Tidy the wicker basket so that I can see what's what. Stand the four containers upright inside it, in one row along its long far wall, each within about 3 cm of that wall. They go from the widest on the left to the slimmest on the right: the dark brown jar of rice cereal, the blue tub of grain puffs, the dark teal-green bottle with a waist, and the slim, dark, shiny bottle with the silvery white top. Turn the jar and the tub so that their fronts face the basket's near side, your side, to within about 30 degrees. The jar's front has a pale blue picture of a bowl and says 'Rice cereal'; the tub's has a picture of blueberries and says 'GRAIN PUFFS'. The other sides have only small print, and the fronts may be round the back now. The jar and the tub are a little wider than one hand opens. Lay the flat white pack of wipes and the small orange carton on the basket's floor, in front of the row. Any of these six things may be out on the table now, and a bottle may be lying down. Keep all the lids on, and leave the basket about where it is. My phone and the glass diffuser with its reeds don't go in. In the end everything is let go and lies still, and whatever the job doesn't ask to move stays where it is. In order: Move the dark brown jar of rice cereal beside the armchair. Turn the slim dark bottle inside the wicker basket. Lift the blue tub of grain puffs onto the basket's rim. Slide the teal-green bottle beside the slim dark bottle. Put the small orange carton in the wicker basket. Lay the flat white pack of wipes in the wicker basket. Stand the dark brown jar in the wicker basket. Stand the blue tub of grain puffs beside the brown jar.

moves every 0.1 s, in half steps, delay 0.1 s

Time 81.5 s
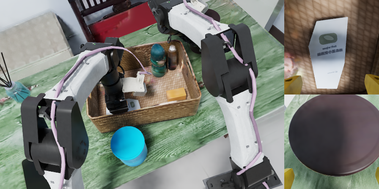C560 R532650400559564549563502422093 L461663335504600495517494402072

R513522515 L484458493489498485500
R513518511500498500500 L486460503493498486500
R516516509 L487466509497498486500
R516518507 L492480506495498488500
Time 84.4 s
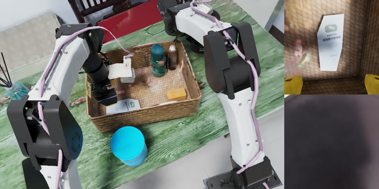C560 R538656403559564549563501423093 L457651337517598491519487403072

R500496500498500498479
R500496500498500500479
hold
hold
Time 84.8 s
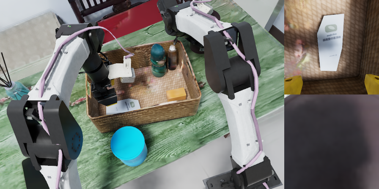C560 R538656403559565548563500423093 L457651337517598491519487403072

hold
hold
hold
hold
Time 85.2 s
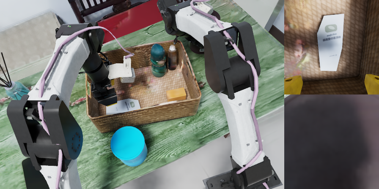C560 R538656403559565548563500423093 L457651337517598491519487403072

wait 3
R502488496500500496490 L497474486503498488500
R505476490496500496490 L494446472505496476500
R507472488494500496490 L494438466505494472500
R502444496496496496490 L498424454514496467500
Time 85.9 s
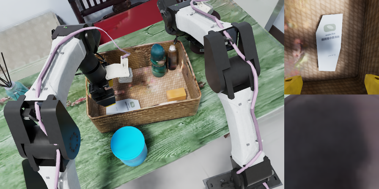C560 R538656402559566547563498423093 L455651336522597490521485403072

R496418506500492498490 L507422446522498463500
R493414510504492498490 L513434451524500467500
R487410509506484498490 L509446448528498469500
R480412507504474496490 L507460440530498470500
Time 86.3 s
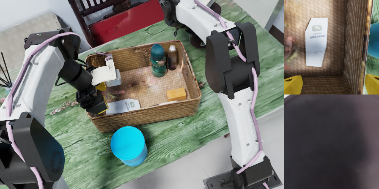C560 R537647404558566549566498425093 L453642327537593496523487404072

R474402505506468496490 L504470428528498469500
R466382508512462501490 L504470428530498470500
R461362510520462503490 L506474432530500470500
R455356512524460505490 L508480426528500469500
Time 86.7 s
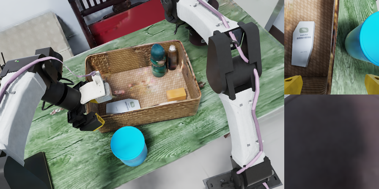C560 R535643405553567552575491435093 L452640313549587505526491404072

R462384508522468505490 L511482452523502477500
R456398504520468505490 L509486450523502477500
R452404499520466505490 L507492444523500475500
R446398497520462507490 L502500424520498471500
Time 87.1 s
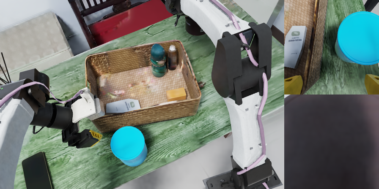C560 R532633406545565561584493446093 L451640303559580513528495404072

R438384493522458509490 L500502420520496471500
R432372490524456509490 L502506422518494471500
R437378489524458509490 L504510426515494473500
R429382478522454509490 L511500452513500481500
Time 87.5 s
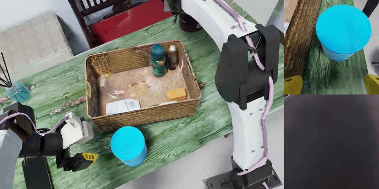C560 R526626404533566567592493461093 L448644291567571521534496406072

R422386470518450509490 L515490477513504487500
R429398470518456509490 L519486491510506493500
R424400460515454511490 L519488491506504492500
R423404448513454511490 L517490491502502494500
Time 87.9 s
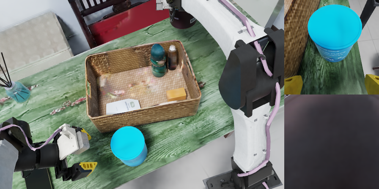C560 R517619401519566573598493480093 L448644287570567524534498406072

R429410446513458511490 L517492491502502494500
R425412438513456513490 L512492493
R423416434511456513490 L508496494
R427420434511458515490 L504498496
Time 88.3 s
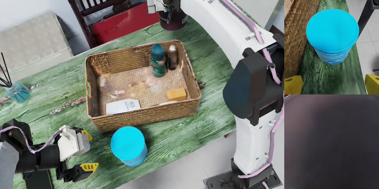C560 R508614394506567574600494498093 L449643287572565525534499406072

R424424430511458515490
R422430424509456515490
R424434426509458515490
R422436422509454517490
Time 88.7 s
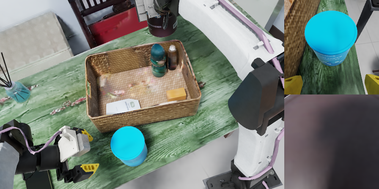C560 R499611385492570571599495516093 L449643286572564525533498406072

R422440420509452517490
R430442426509456517490
R424446426509454519490
R422452424509450521490
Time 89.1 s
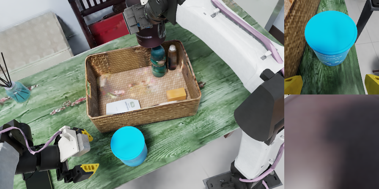C560 R491610376480572566595496532093 L449643286572564525533498406072

R430454432509454521490
R423458434511450523490
R417460437513446525490
R429456448515454525490
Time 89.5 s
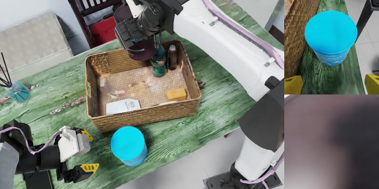C560 R483614365467576557586499551093 L449643286572564525533498406072

R422460454517450527490
R414464457518444529490
R408478461520438531490
R402486465522432533490
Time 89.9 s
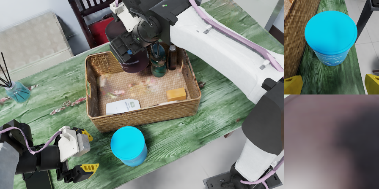C560 R476621360456577547574501567093 L449643286572564525533498406072

R417470474522446533490
R417474486522446533490
R412486493522444531490
R420492496520450529490
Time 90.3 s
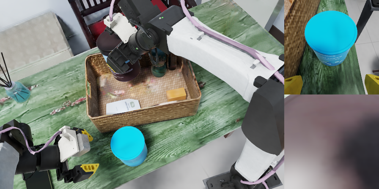C560 R469626357444574538558503581093 L449643286572564525533498406072

R426514496517450525490
R430522496515448525490
R432512498517450525490
R434518504517454527490
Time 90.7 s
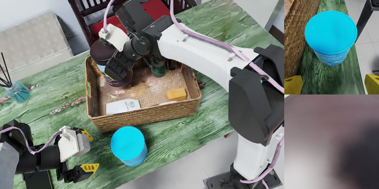C560 R462636357437572527542502591093 L449643286572564525533498406072

R439520509515456527490
R441520511515458527490
R450498503513466525490
R458486500513474527490
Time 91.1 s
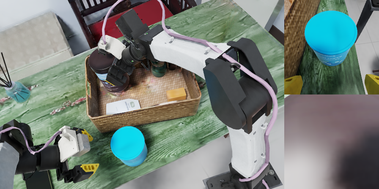C560 R457649359433572518528502596093 L449643286572564525533498406072

R460472498512478529490
R460474500512482529490
R466486498509484525490
R470486494505484522490
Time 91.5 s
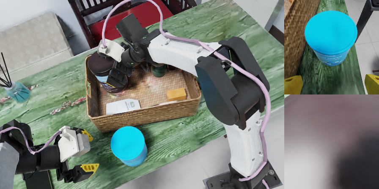C560 R455652361431570518524499597093 L449643286572564525533498406072

R474484491503486522490
R477484487503486520490
R479488485501486518490
R481494483499486516490
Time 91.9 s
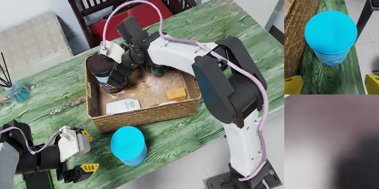C560 R455654362430569518524499597093 L449643286572564525533498406072

R481500483497488516490
R483504481497488514490
R483502481497488514490
R485502481497488512490
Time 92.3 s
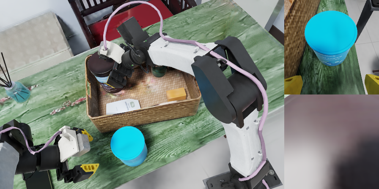C560 R454654362429568518523498597093 L449643286572564525533498406072

R485502479495488512490
R485502479495488512490
R485502479495488512490
R485502479495488512490
R487502481495490510490
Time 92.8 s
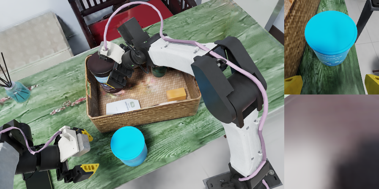C560 R454654362428567518522498597093 L449643286572564525533498406072

R489500481496492508490
R493498486496494506490
R497498490496496504490
R496496492
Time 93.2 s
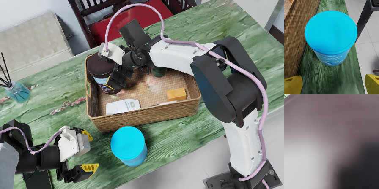C560 R453654361425564515520500598093 L449643286572564525533499406072

R498496496
R498496498
R500496498
R500496498
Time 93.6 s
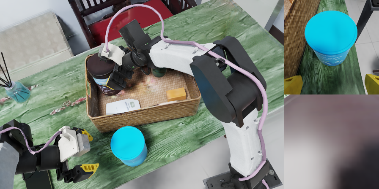C560 R453654360424564514519501598093 L449643286572565525533499406072

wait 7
R500498498500500498514 L500500502500500500522
L500500500500500500522
L500500500500500500512
hold
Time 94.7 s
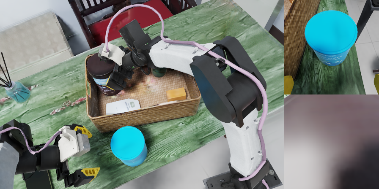C560 R453655360424564514519501598093 L449643286572565525533499406093

hold
hold
R510494497 L515518519502496500500
R522490493 L530538536504492500500
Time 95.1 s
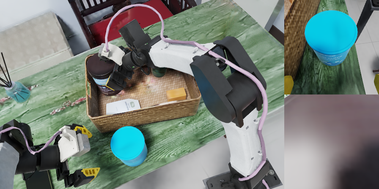C560 R453654360425564513519502598093 L449643286572565525533499406094

R533488490500498498500 L543552550506490500500
R532488492 L527534550508486500500
R544480492502498494500 L529532550508488498500
R559474491503498488500 L540534544508490496500
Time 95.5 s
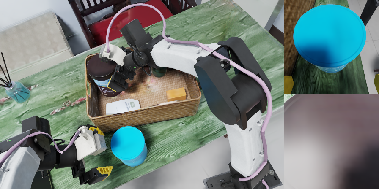C560 R455653357425566512517502598093 L456652289570567524534499406094

R563476491503500486500 L544534534506494494500
R558466499507500478500 L540526530504494494500
R548468503509500472500 L530512532506494494500
R540472508511500473500 L525506525506496496500
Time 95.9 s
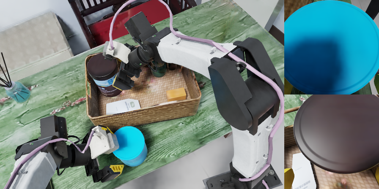C560 R461647355429569510515501599093 L463658291571567524534497406094

R535472518511504479500 L517502519506496496500
R533478522509506484500 L511498515504498496500
R529482526509508490500 L509496513
R525484525508508492500 L510496509
